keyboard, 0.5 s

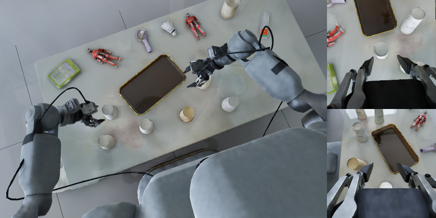R 104 1002 337, -56 82 -13, -24 0 97, 67. L -283 1042 192, 37 91 20, 47 0 -88, 66. Camera 1156, 0 98 20, 100 0 0

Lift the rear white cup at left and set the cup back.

R> x1 L> a1 w12
